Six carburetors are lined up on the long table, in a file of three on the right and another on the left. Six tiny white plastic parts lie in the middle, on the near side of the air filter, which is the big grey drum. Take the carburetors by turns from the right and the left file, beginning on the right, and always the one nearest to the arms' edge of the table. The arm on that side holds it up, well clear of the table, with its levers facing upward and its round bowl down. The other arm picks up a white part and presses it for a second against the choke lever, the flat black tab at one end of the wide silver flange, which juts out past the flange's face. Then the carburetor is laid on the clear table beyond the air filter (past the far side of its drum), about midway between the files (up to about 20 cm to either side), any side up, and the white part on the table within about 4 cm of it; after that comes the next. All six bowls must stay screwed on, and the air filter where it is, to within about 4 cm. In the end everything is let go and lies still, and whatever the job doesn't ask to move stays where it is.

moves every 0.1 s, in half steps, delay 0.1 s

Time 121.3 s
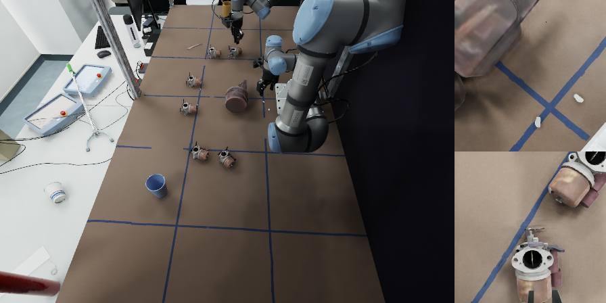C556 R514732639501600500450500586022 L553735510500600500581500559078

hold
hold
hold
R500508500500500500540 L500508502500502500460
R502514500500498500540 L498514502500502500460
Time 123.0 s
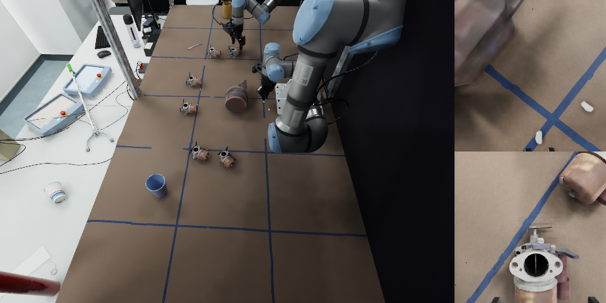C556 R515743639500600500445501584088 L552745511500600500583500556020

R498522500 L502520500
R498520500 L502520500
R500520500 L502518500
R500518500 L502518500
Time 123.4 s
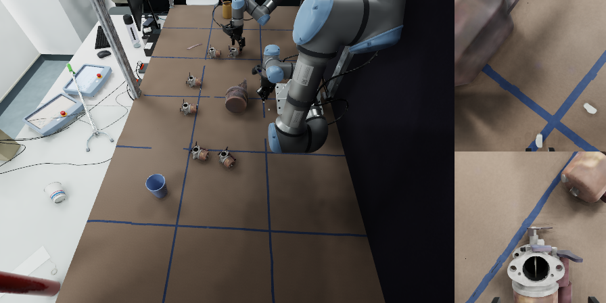C556 R514745639500600500445501583088 L552748511500600500583500556020

R500518500 L502516498
R500516500 L502514498
R498514500 L502514498
R498512500 L502512498
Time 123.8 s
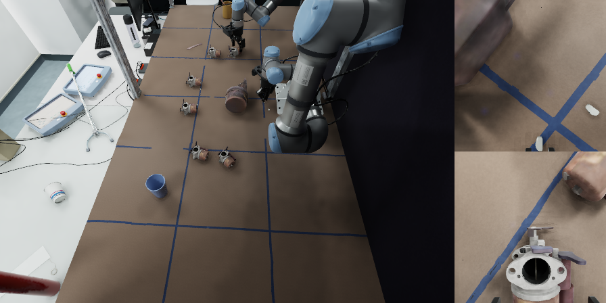C556 R515747639500600500445501583088 L552749511500600500583500556020

R498510500 L500510498
R500510500 L500510498
R500510500 L500510500
R500510500 L500510500
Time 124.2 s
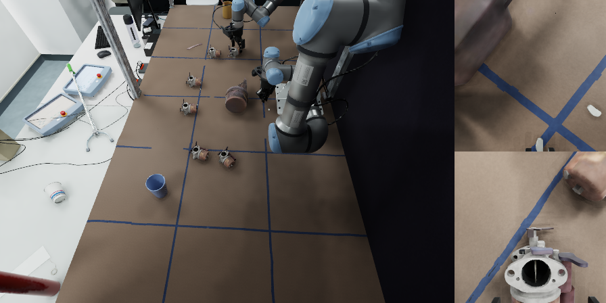C556 R514748639500600500445501583088 L552750511500600500583500556020

R500510500 L502510500
R498512500 L502510500
R498512500 L502508500
R498512500 L502508500
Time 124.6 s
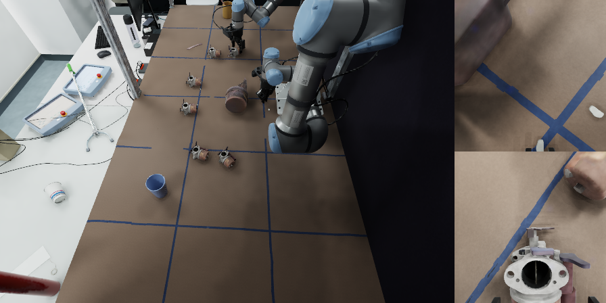C556 R515749639500600500445501583088 L552751511500600500583500556020

R500510500 L502510500
R500510500 L502510500
R500508500 L500508500
R500506500 L500506500
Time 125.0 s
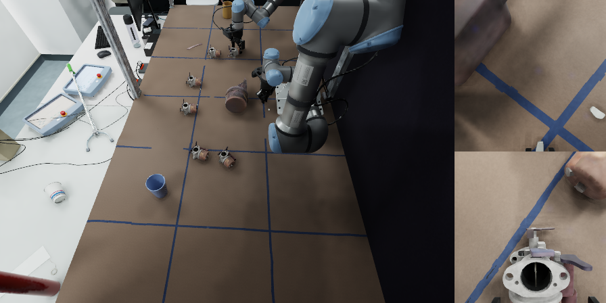C556 R515750639500600500445501583088 L552752511500600500583500556020

R500506500 L500504498
R498504500
hold
hold
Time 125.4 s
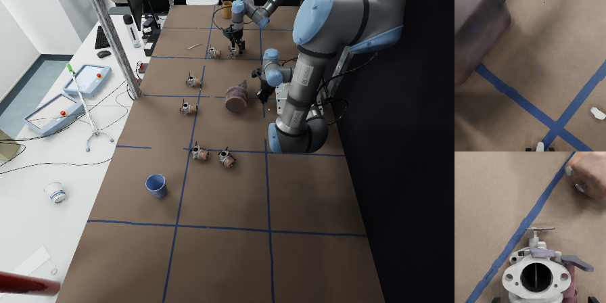C556 R515750639500600500445501583088 L552753511500600500583500556020

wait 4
R502482500
R502462500
R502430500
R502402502
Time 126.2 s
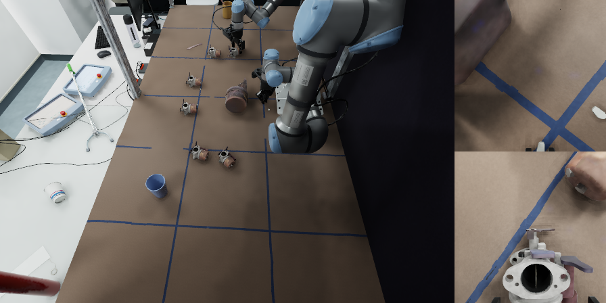C556 R514749639500600500445500583088 L552753511500600500583500556020

R502392502
R500390502
R502418500
R502444500
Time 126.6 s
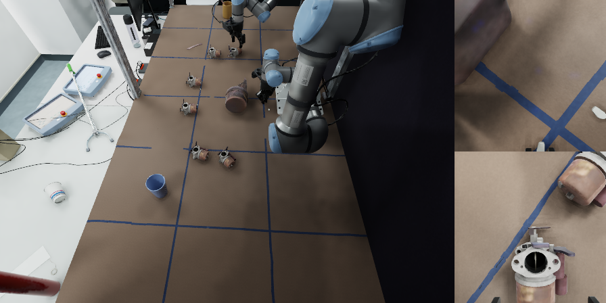C556 R514737639500600500445500583088 L552753511500600500583500556020

R502468500
R502484500
R500492502
R500496502
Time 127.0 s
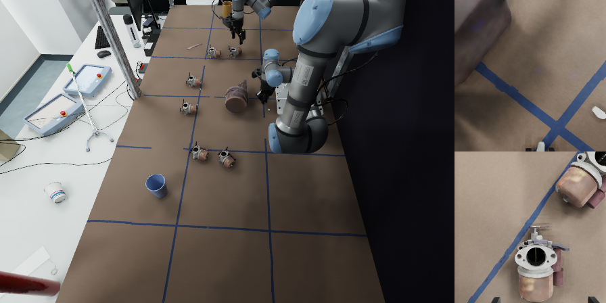C556 R514732639500600500445500583088 L552753511500600500583500556020

hold
hold
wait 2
L500464504
L500394504
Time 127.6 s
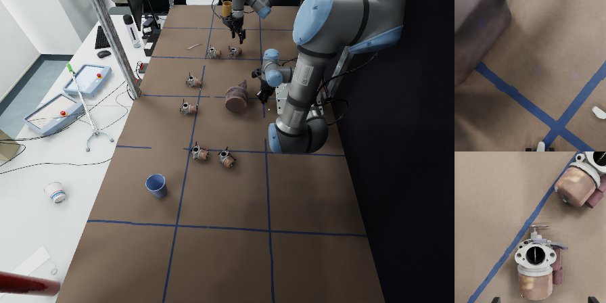C556 R514732639500600500445500583088 L552753511500600500583500556020

L500360502
L500374502
L498410498
L498448498
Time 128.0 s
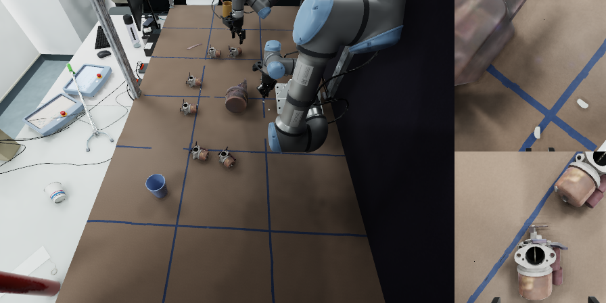C556 R514732639500600500445500583088 L553740511500600500583500556020

L498472498
L498486500
L498492500
L498496502
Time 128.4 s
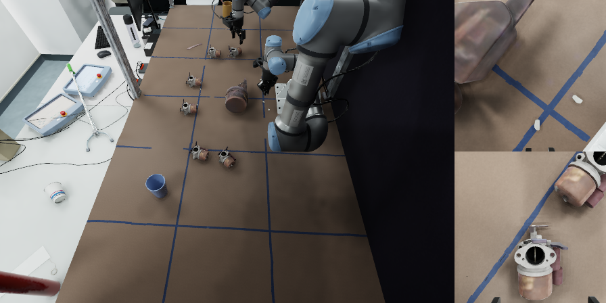C556 R514732639501600500445500583088 L553736511500600500583500556020

hold
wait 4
R500506498 L500510500
R500514498 L500516498
R500526498 L500526498
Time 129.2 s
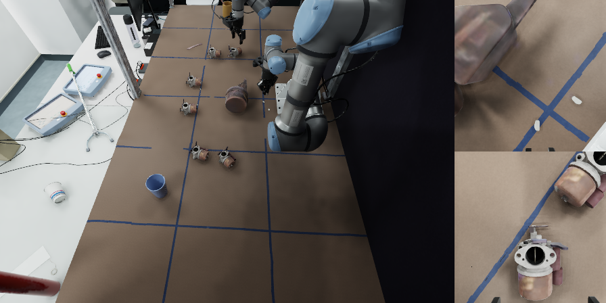C556 R514732639501600500445500583088 L552735511500600500583500556020

R500536500 L500534498
R500536500 L502536496
R500538500 L502538498
R500540500 L502538498
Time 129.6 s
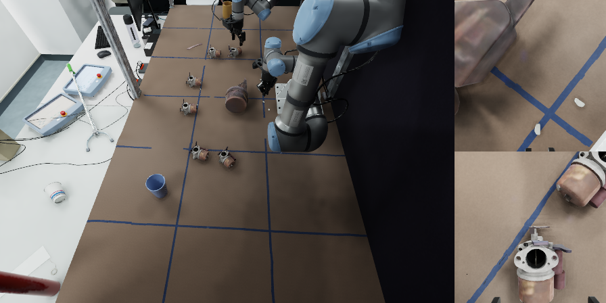C556 R514735639500600500445500583088 L552738512500600500583500556020

R500540502 L502538498
R500538502 L502538496
R500536502 L502536496
R500534500 L502532496
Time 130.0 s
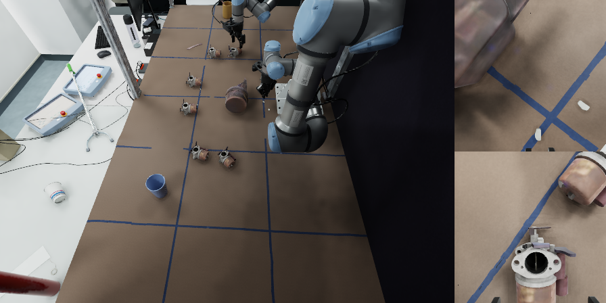C556 R514740639500600500445500583088 L552743512500600500583500556020

R500530500 L504530498
R500524500 L504524498
R500522500 L504522498
R500520502 L502520496
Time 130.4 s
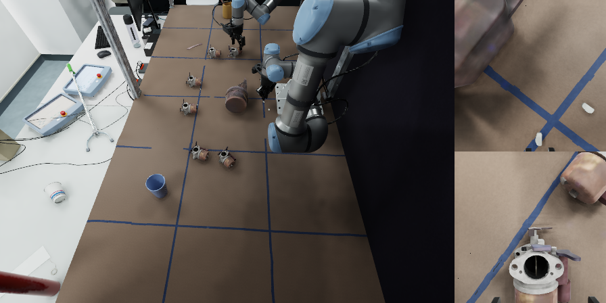C556 R514743639500600500445500583088 L552746512500600500583500556020

R500520502 L502520496
R500520502 L502518496
R500518500 L502518498
R500516500 L502516498
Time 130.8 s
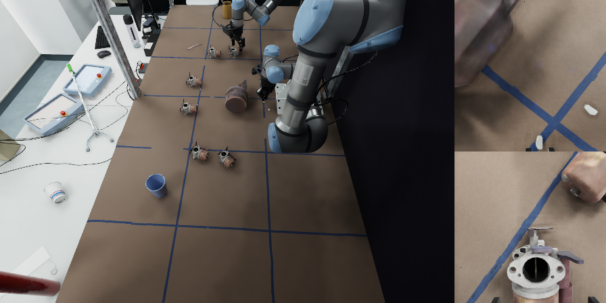C556 R514746639500600500445500583088 L552748512500600500583500556020

R500514500 L504516498
R500514500 L504514498
R500512500 L504512498
R500510502 L502510498
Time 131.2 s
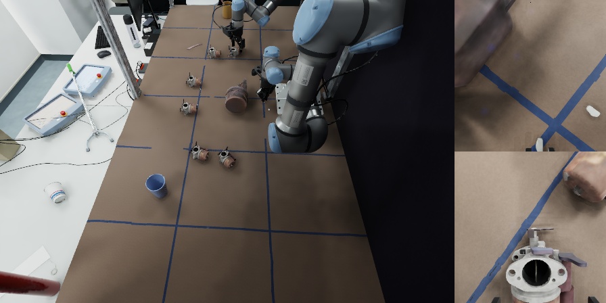C556 R514747639500600500445500583088 L552750512500600500583500556020

R500510502 L502510496
R500510502 L502510496
R500510500 L502510496
R500510500 L502510496
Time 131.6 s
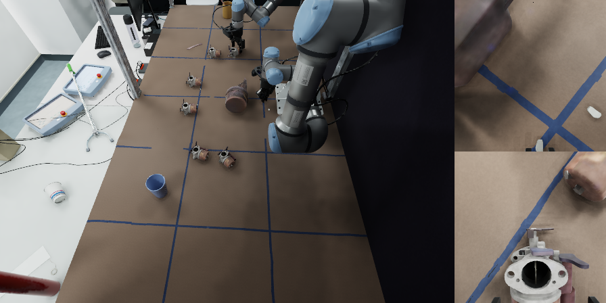C556 R514748639500600500445500583088 L552750512500600500583500556020

R500510500 L502510498
R500510500 L502510498
R502510502 L504510498
R502510502 L504510498
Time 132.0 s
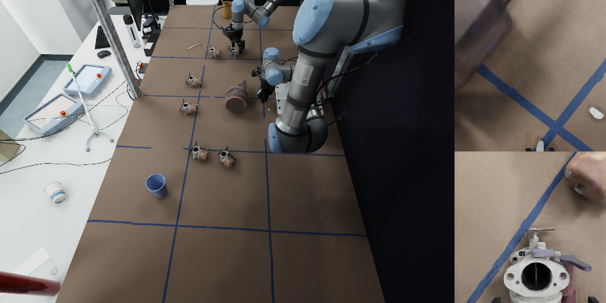C556 R514749639500600500445500583088 L552751512500600500583500556020

R500510502 L504510498
R500508500 L502508498
R500506500 L502508498
R500504500 L502506498
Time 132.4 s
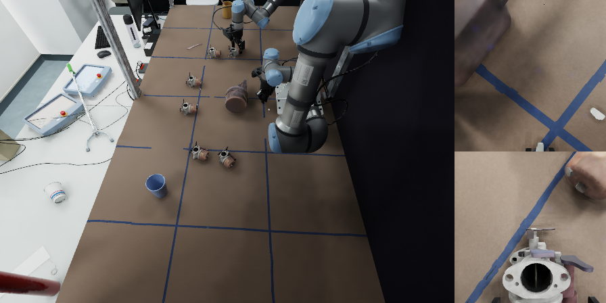C556 R514750639500600500445500583088 L552752512500600500583500556020

L502504498
L502502498
L502502498
L502502498
L502502498
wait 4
R500482500
R500466500
R500432500
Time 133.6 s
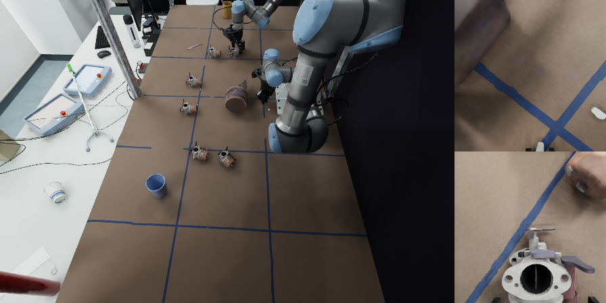C556 R514750639500600500445500583088 L552753511500600500583500556020

R500404502
R500392502
R500388502
R500416502
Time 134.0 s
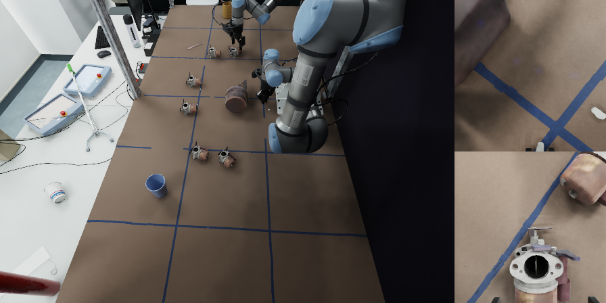C556 R514741639500600500445500583088 L552753511500600500583500556020

R500442502
R500468502
R500484502
R500492502
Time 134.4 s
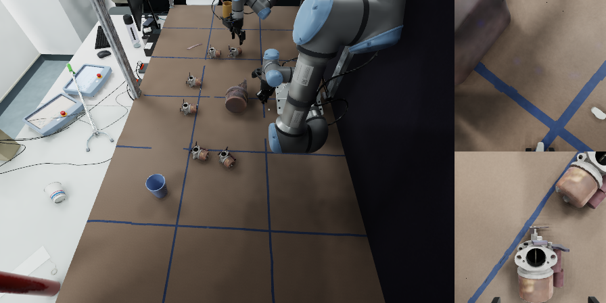C556 R514733639500600500445500583088 L552753511500600500583500556020

R500494500
R502496500
hold
hold
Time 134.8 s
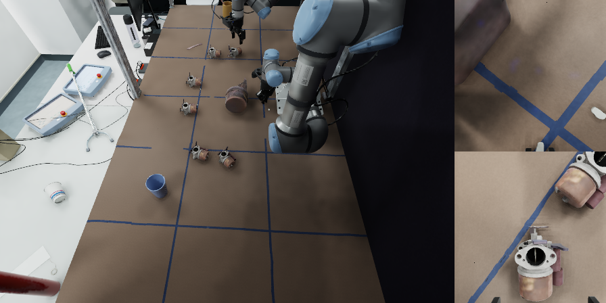C556 R514732639500600500445500583088 L552753511500600500583500556020

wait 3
L500462502
L500394502
L500358500
L500374500
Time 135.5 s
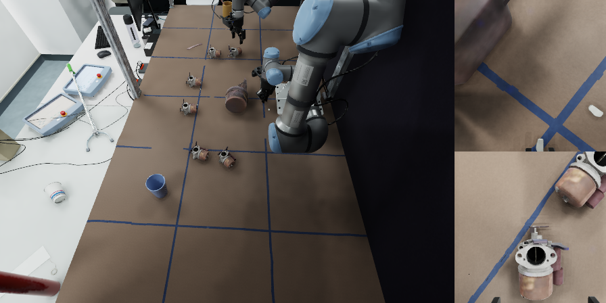C556 R515732639501600500445500583088 L552749511500600499583500556020

L500410498
L502448498
L502474500
L500488500
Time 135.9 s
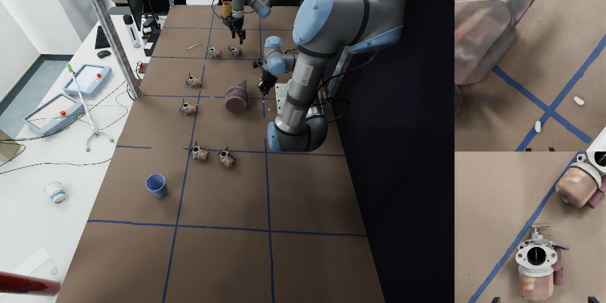C556 R515732639500600500445500583088 L552736511500600500583500556020

hold
L500506502
L500510502
L500510502
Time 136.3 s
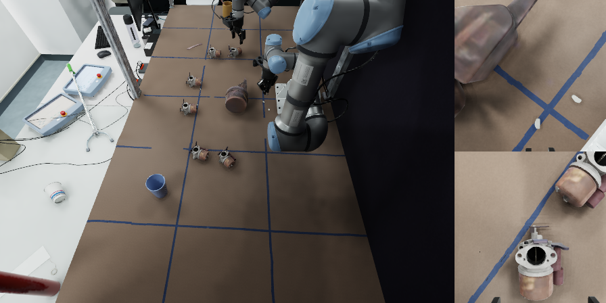C556 R515732639501600500445500583088 L552734511500600500583500556020

L500510500
L500508500
L500504500
hold
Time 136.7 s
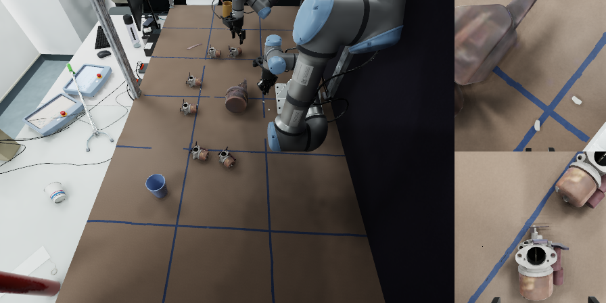C556 R515732639501600500445500583088 L552735511500600500583500556020

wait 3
R500508500 L502504498
R500514500 L502512498
R500526500 L502522500
R500536500 L500534500
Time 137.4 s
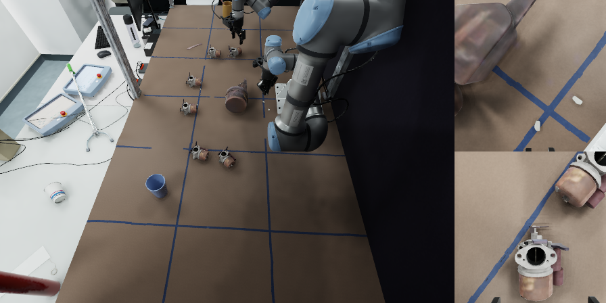C556 R514732639501600500445500583088 L552736511500600500583500556020

R500536500 L500534500
R500540500 L500536500
R500540500 L500538498
R500540500 L500538498
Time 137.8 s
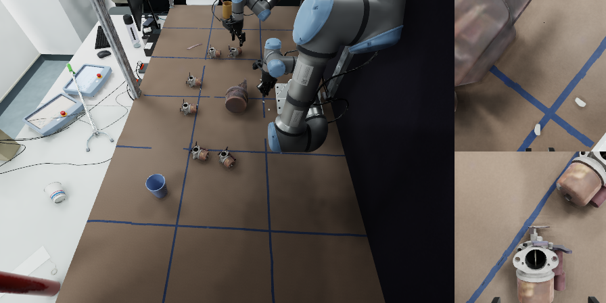C556 R514737639501600500445500583088 L552740511500600500583500556020

R500538500 L500536498
R500536500 L500534500
R500532500 L500530500
R500530500 L500528500
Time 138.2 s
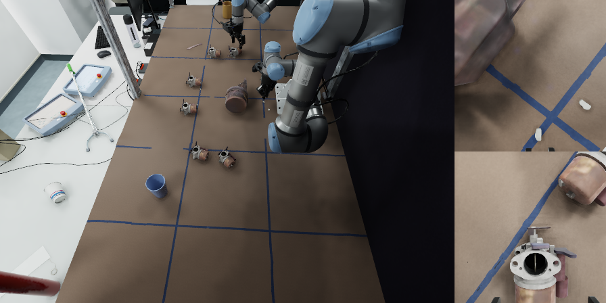C556 R514741639501600500445500583088 L552744511500600500583500556020

R500524500 L500522500
R502522498 L500522500
R502520498 L500520498
R502518498 L500518498
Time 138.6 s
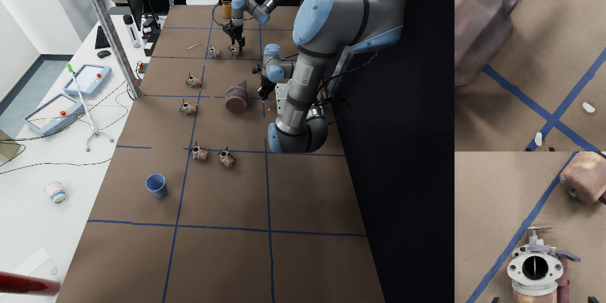C556 R514744639501600500445500583088 L552747511500600500583500556020

R500518500 L500518498
R500516500 L500516500
R500516500 L500516500
R500514500 L502514500
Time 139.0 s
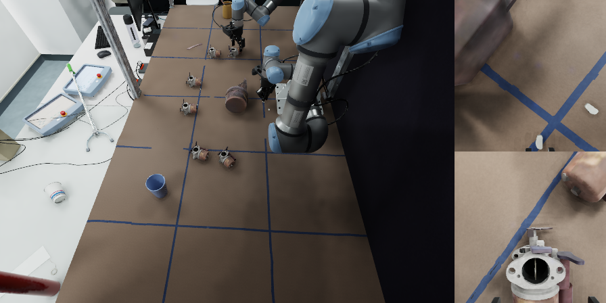C556 R514746639501600500445500583088 L552749511500600500583500556020

R500514500 L502512500
R500510500 L500510500
R500510500 L500510498
R502508498 L500510498
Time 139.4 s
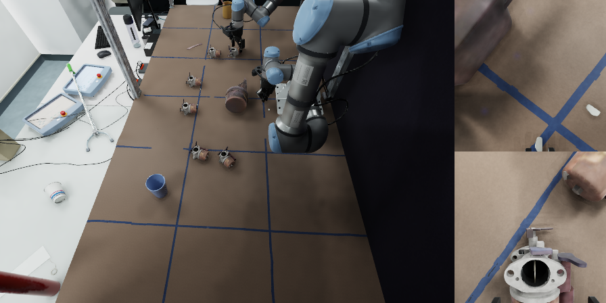C556 R514748639501600500445500583088 L552750511500600500583500556020

R502508498 L500510498
R502510498 L500510500
R500510500 L500510500
R500510500 L500510500
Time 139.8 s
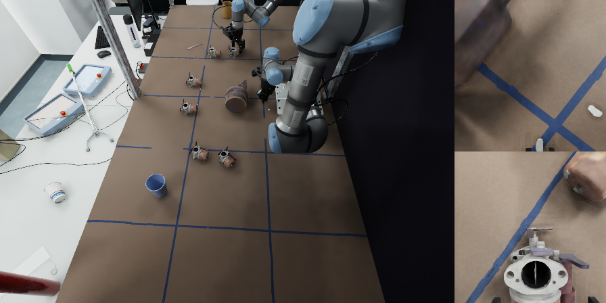C556 R514749639501600500445500583088 L552751511500600500583500556020

R500510500 L500508500
R500510500 L500508500
R500510500 L500508500
R500508500 L500508500
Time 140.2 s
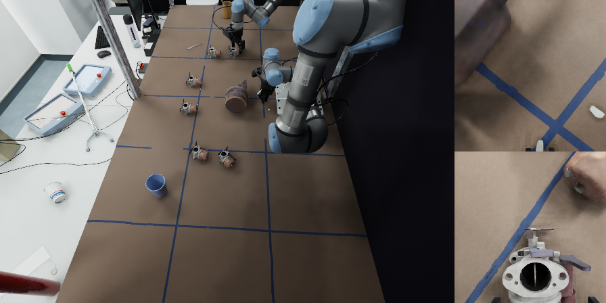C556 R514750639501600500445500583088 L552752511500600500583500556020

R502506500 L500508500
R502504498 L500506500
R502504498
hold
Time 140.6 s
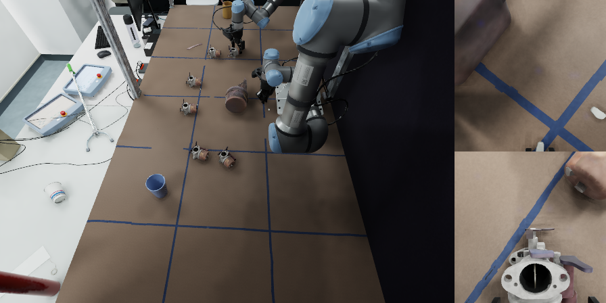C556 R514750639501600500445500583088 L552753511500600500583500556020

hold
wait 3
R500482500
R500464500
R500430500
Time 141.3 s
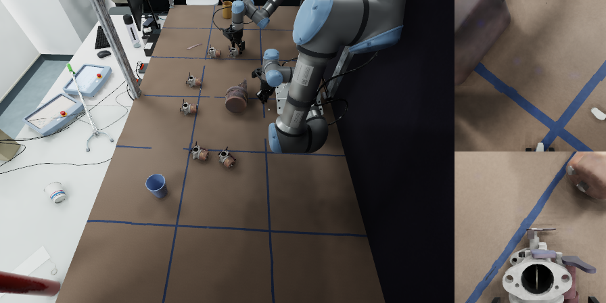C556 R515750639500600500445500583088 L552753511500600500583500556020

R500402502
R500392502
R500388502
R500416502
